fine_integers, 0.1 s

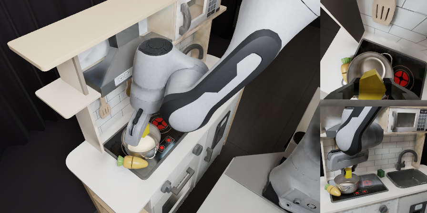R 436 237 417, 16 7 -99, 38 -93 -1, 38. Camera 116 538 953, 44 -53 -72, -77 -63 -1
43598,23743,41675,-30352,-5920,-2588,3750

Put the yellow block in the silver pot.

43906,24445,41619,-30315,-6063,-2600,0
